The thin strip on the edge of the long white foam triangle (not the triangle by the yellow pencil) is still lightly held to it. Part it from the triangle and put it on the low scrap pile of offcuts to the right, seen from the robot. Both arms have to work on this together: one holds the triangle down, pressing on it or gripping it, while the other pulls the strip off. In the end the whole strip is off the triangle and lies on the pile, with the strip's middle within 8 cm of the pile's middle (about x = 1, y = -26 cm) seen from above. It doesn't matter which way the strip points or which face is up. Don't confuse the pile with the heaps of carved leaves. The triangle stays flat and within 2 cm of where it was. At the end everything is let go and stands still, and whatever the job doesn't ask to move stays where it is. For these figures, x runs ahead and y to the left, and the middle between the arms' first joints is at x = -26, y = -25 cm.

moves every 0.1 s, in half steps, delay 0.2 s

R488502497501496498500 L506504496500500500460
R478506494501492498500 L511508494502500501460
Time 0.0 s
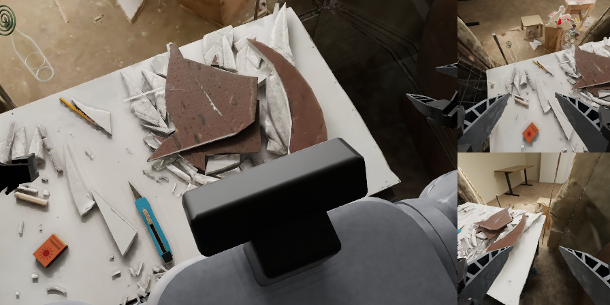C569 R581673351445558561575502566079e620605240 L407672312493582556599500512079e401585206

R449514487500484496500 L525520483504502500460
R425520481500476491500 L539528474504502500460
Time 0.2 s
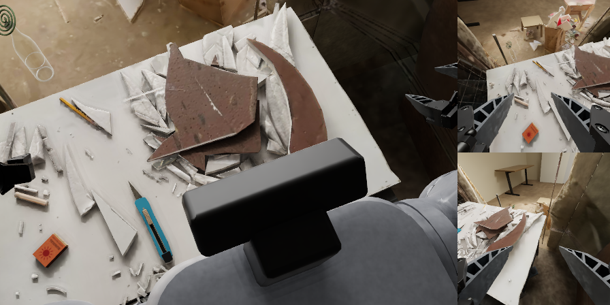C569 R580673350445558560574501567079e620605241 L408672312493582557599500512055e401585206

R396522472501468489500 L555542462504502500467
R384526466499462488500 L564550457506502501485
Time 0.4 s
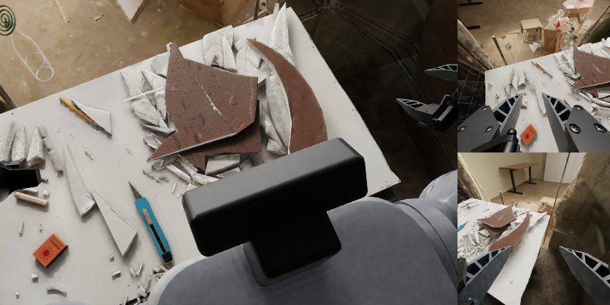C569 R574675349443559557570499572079e621605242 L411674311493580559599501511024e401584205

R373528461499460488500 L571560451505502498500
R372526463500460487500 L573562452505502498500
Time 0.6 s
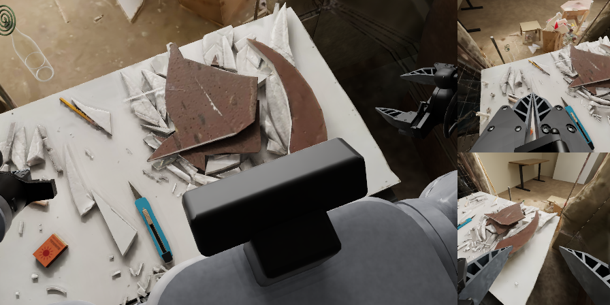C569 R561678345438563548558496581079e623604248 L417679307492577563599502511000e401584206

R370522457500458487500 L572566454505504498500
R370520457501456487500 L571570456504504495500
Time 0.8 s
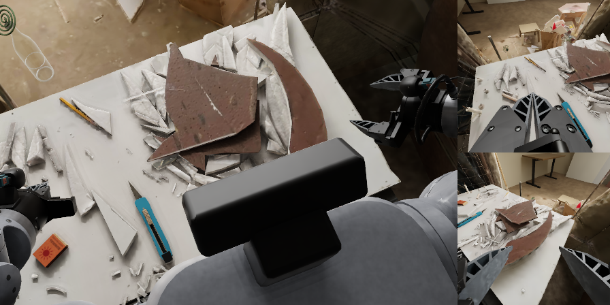C569 R552680343437565541550493586079e625604254 L422683304492576565599502511000e401585206

R372518454500456487500 L563576459503502497500
R372514452500456487500 L558580461505502498500
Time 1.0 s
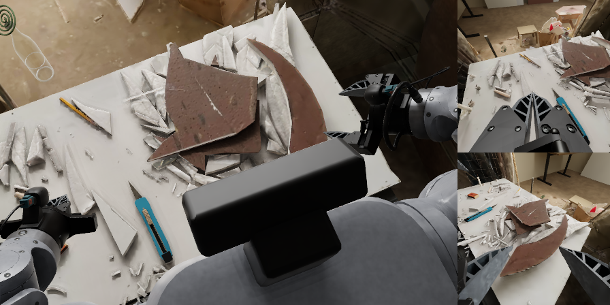C569 R540683339435569533537491592079e626604265 L428689300492573567600502509000e399589209

R372510448501456487500 L551582466
R376512445502454486500 L542584471501500498500
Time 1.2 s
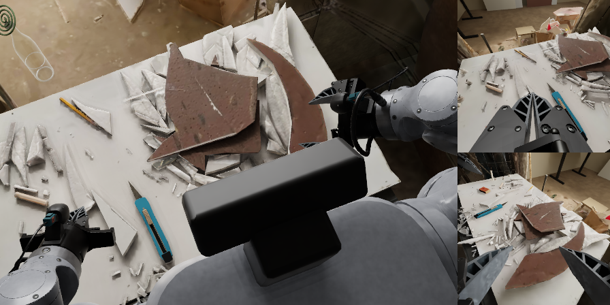C569 R527685335434572523524490597079e626603280 L434696297493571570600502508000e398596211

R378516439501452483500 L531572481
R379518437501452483500 L526564481501502498500
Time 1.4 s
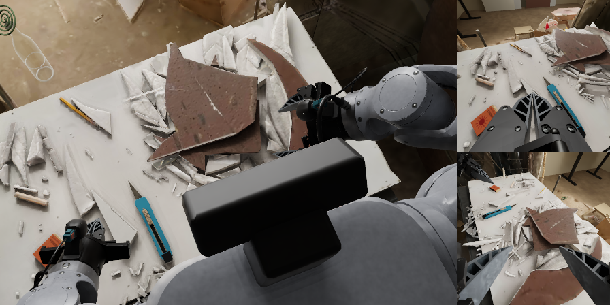C569 R511686329435575513507489599079e618598305 L439706294493570571600502508000e398606213

R378522435503452484500 L517548488
R379524437502454486500 L514542489
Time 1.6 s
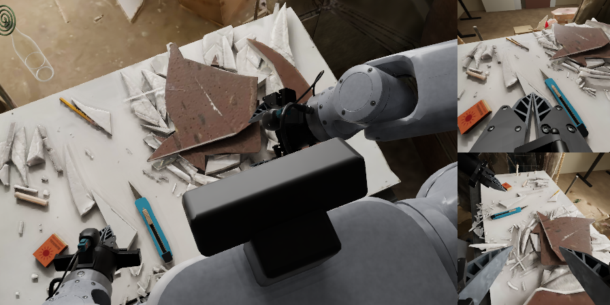C569 R503687325438578505495489599079e608594319 L441711292494570571600501508000e398611214

R381532438500456487500 L509528495
R382538441500456487500 L506518496
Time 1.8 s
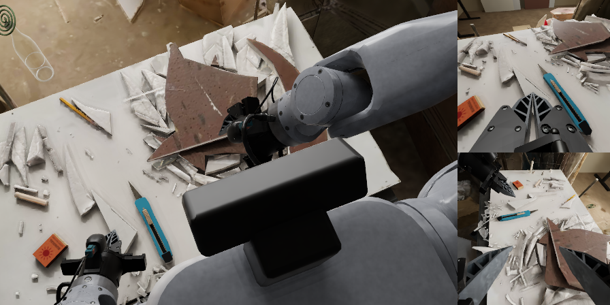C569 R488690319443582495476490596079e588593335 L443716291494570572600501507000e399615215

R386550445500458485500 L503508497
R388556452502458486500 L503502497
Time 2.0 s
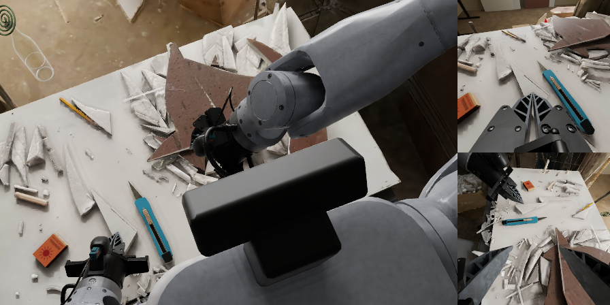C569 R476694313449585486461492592079e571595341 L443718291494570572600501507000e399617216

R400564458501462487500
R410568467502464490500
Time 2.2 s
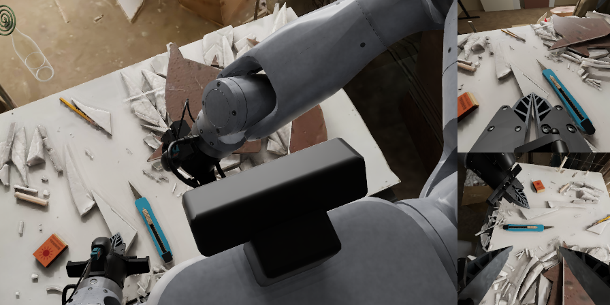C569 R466699309456588479448494585079e555598342 L443718291494570571600501507000e399617216

R427564473500470491500
R439560479502474492500
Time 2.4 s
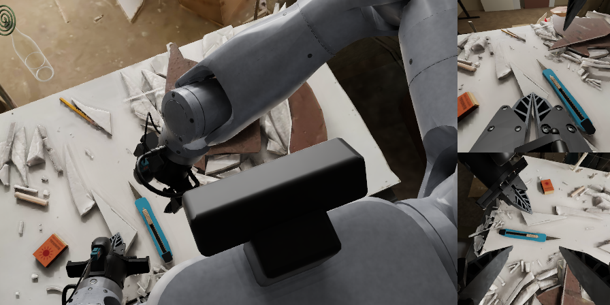C569 R457706306463589475437496578079e541601341 L443718291494570571600501507000e399617216

R454550485501480494500
R465542486501484494500
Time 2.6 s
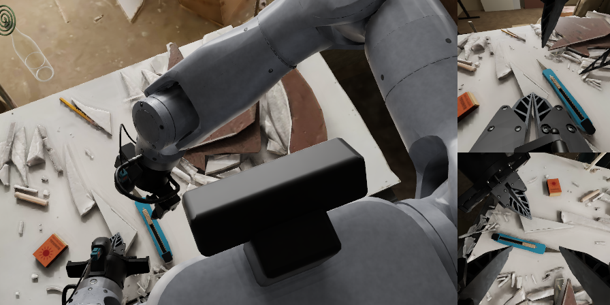C569 R452710305467590472432498573079e533604338 L443718291494570571600501507000e399617216

R477528492502490496500
R484518492501494498500
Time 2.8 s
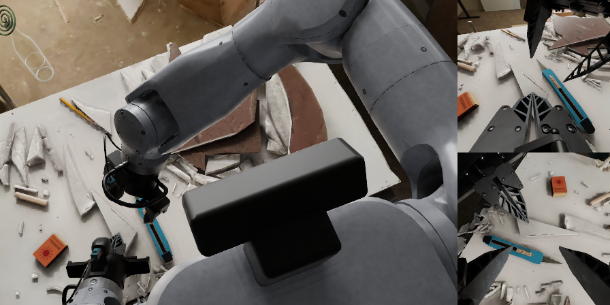C569 R448715304471591470427499569079e526607335 L443718291494570571600501507000e399617216

R493510497
R498504499
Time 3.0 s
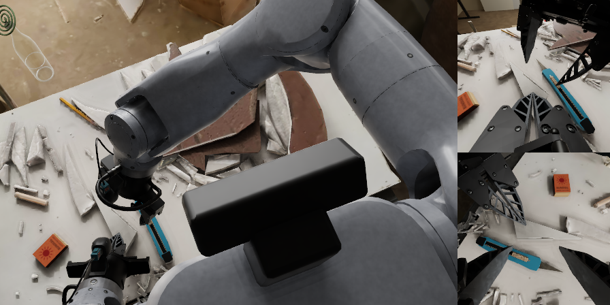C569 R446717303473591470425500566079e522609333 L443718291494570571600501507000e399617216

hold
hold
